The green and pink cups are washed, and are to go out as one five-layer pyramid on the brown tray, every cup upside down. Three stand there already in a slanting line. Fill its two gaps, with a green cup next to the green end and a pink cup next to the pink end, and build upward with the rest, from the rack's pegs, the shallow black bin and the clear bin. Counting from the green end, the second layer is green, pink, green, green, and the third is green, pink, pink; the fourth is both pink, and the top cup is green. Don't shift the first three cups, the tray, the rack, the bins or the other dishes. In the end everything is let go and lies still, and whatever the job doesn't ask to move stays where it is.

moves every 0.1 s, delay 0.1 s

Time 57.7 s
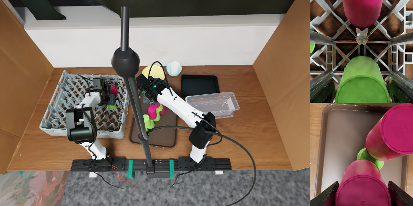C560 R499696367503589546600501492047 L421735388506590542600497493056

hold
hold
hold
hold
R500498501501501501514 L500498501501500500482
R499497501501501501514 L500497501501500500482
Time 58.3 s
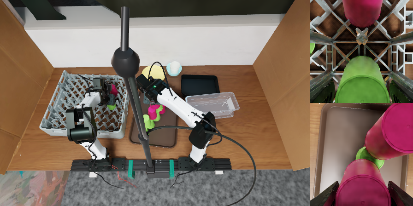C560 R499697367503589545600500493049 L421735388506590542600497493052

R500480501505501504509 L500480506504500500491
R500464500508501507500 L499461511508500501491
R503449496511500509500 L499444510508500501491
R507436492513500511500 L499428511509500501490
R526447477509499507500 L504412506510500501490
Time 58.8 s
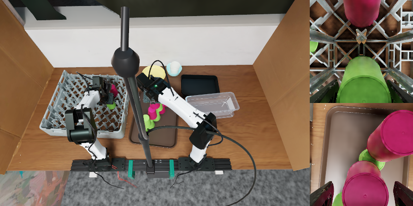C560 R499692367500588548600504493060 L421729388506591541600496493047

R543463465505498503500 L510403500509501501490
R560480454503497501500 L530407486509506500490
R569492449501497500500 L549414476510510500490
R572488443503496501500 L564431464509514499490
R572480439506496503500 L569442460509516499490
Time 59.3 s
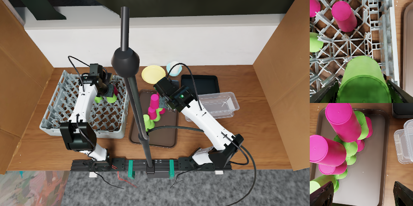C560 R521682351497585552599508494060 L433700381511590542598496482047

R555491456501496499500 L569452456508516498490
R537506475493497494500 L569457455507516498490
R521516489489498492500 L565473455505514498490
R514517493488500493500 L562488455503512499490
R509508493493500497500 L552503463500507501490
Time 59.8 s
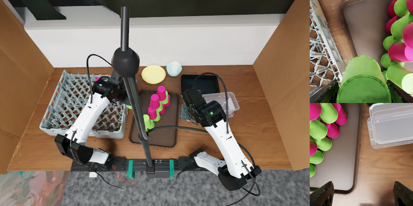C560 R541681338501587549600504492060 L466688362527588539587495451047

R505501493 L543513471499503503490
R501499495 L529511482500500502490
R501499495 L519508489500499502490
R501499495 L508502494501497501490
R501499495 L501499499502496501490
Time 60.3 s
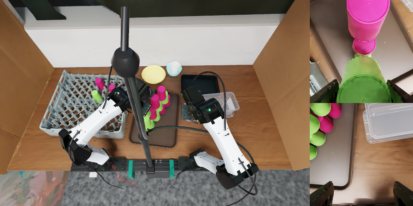C560 R543682338503589545600501492060 L483692351530590533580495441047

R501498496 L498498501502496501490
R501498498 L497497502502497501490
R500498499 L498497502502497500490
L498497502502497500490
L498498501
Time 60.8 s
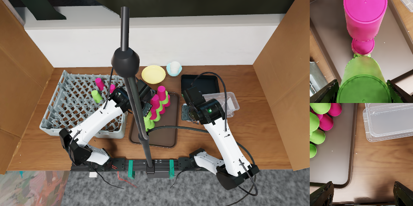C560 R543682337502589545600501492060 L483692351529590534581495442047

L498498501
L499498500
L499498500
L500498499
L500498499
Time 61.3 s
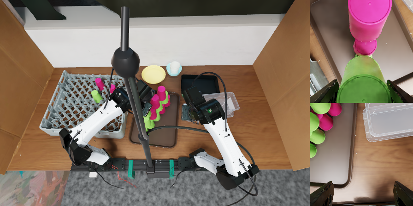C560 R543682337502589545600501492060 L483692351528589535583496444047

L500498499
L499498499
hold
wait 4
L503503503
L506506505
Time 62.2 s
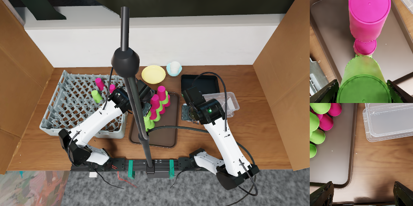C560 R543682337502589545600501492060 L483691351528589536583496444047

L508510506499501501490
L510514507498500503490
L510516507497500503490
L509514507497500503490
L505509505
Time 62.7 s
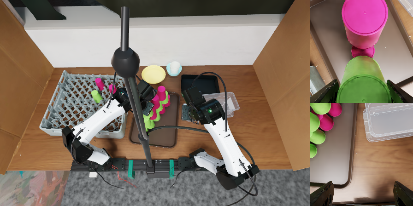C560 R543682337502589545600501492060 L486694353528589535582496443047

L504507504
L504504503
L503504503
L503505503
L503505503
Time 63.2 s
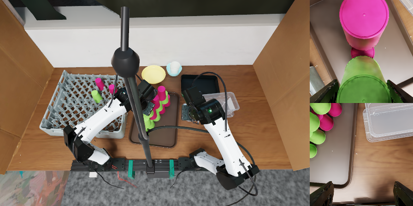C560 R543682337502589545600501492060 L486695354528589535582497443047

L503503502
L502500501
L501498501
L501497501
L501497501
L501497501
L501498501
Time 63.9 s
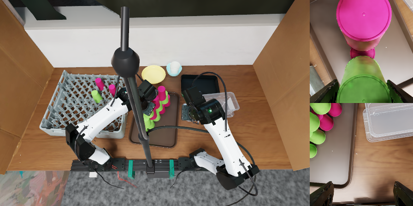C560 R543682337502589545600501492060 L487696354527590534583497444047

hold
hold
hold
L500498500501500500514
L501497501501500499514
L501481501504501496509
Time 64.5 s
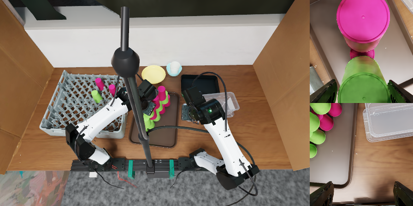C560 R543682337502589545600501492060 L487696354527590534583497444055

L500465500507501492500
L497453499509503491500
L493447496509504491500
L477455506508504494500
L461467518506503497500
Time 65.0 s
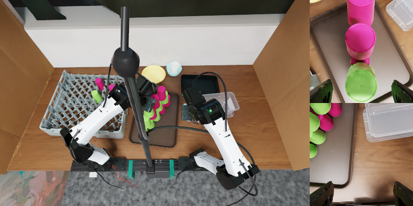C560 R543682337502589545600501492060 L487682355535583542582495442060

L441494533502498500500
L435513539500496501500
L434534545498492501500
L438550548496489502500
L442556547495487501500
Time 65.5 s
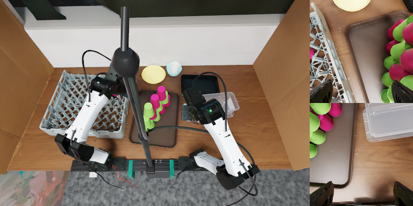C560 R543682337502589545600501492060 L461681375529580552590496457060

L443561546495486500500
L444560544496486499500
L444559542497486499500
L449560539497487499500
L453560535496488499500
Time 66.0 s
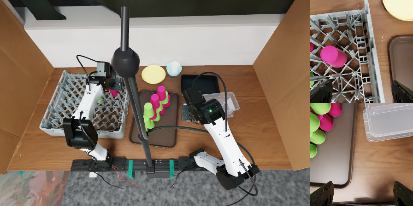C560 R543682337502589545600501492060 L437701399514579560598497481060

L464556527495491500500
L472551520495492500500
L483541510495496500500
L489534502495498500500
L493524496495499500500
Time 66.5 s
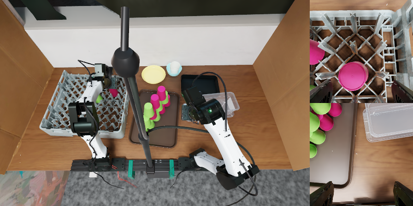C560 R543682337502589545600501492060 L426718412508579560599497490060

L494518493496499500500
L494514492496499500500
L494514492496499500500
L494513492496499500500
L494513492496499500500
L495511493497499500500
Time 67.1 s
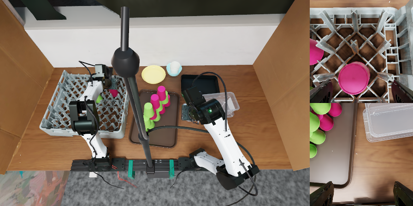C560 R543682337502589545600501492060 L425721412508580559600496491060

L497508495
L499504498
hold
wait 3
L499505502
L497511504
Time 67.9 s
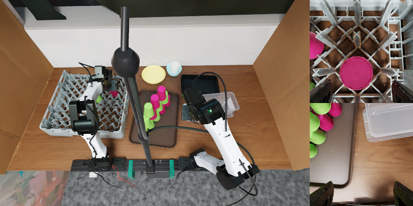C560 R543682337502589545600501492060 L424723411508582557600496492060

L496519506
L496525506
L498524506
L500522505
L500515504499501501496
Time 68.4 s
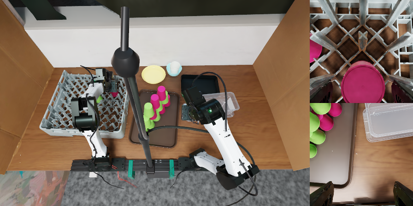C560 R543682337502589545600501492060 L422732414507582557600496493060

L501510502
L501504502
L501500502
L501499501
L501499501
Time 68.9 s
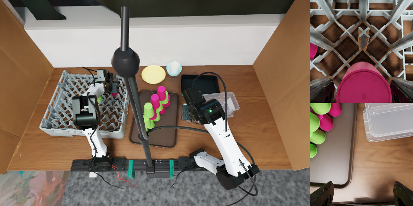C560 R543682337502589545600501492060 L422735414507582556600496493056

L502499501
L501499501
hold
hold
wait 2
L501498501501500500481
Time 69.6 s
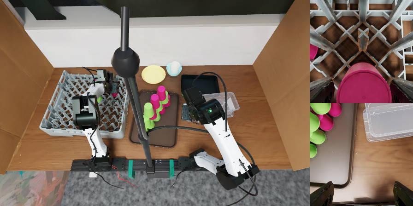C560 R543682337502589545600501492060 L422735415507582557600497492056

L501497502501500500481
L501478506504500500491
L501458510508500500491
L501442509508500500491
L501429509509500500490
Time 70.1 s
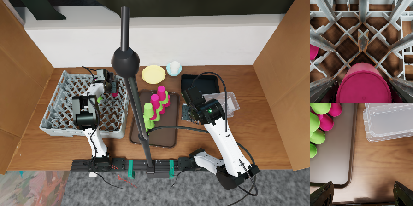C560 R543682337502589545600501492060 L422733415507582556600497492047

L504412505509500500490
L506402501509501500490
L521397492510503500490
L534397483511506500490
L552408472510510499490
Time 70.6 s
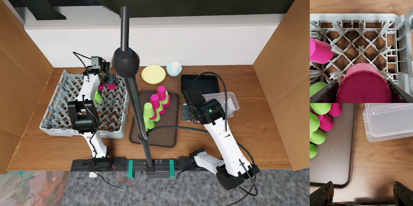C560 R543682337502589545600501492060 L425707413507582556600497491047

L561418466509512498490
L564428461507514498490
L564432460507515498490
L564440462505514498490
L563447464503514498490
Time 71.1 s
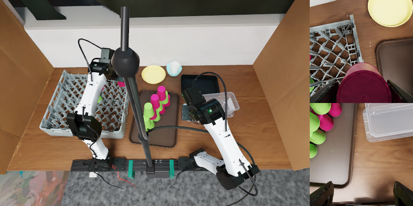C560 R543682337502589545600501492060 L451683398520581555595498469047

L564450463504512497490
L565455463504511497490
L564472462502509497490
L562483464501507497490
L550499467499504499490
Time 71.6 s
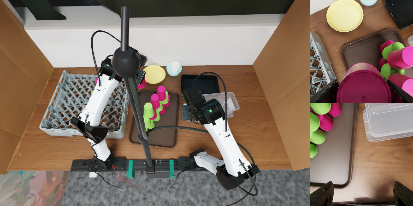C560 R543682337502589545600501492060 L480667382533580551585498447047

L540509471498501500490
L527512479498499500490
L519511486498499500490
L509503492
L503499496
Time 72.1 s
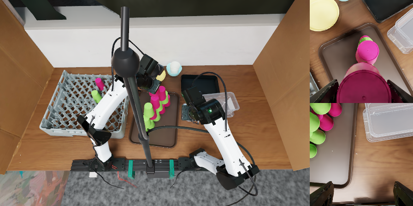C560 R543682337502589545600501492060 L496671372536581546581497441047

L500499498
L500499498
L500499498
L500499498
L500498498
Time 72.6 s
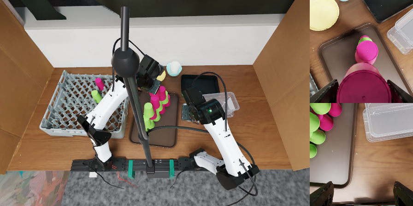C560 R543682337502589545600501492060 L496671372535581546582497442047

L500498498
L499497499
L499498499
L499497499
L499497499
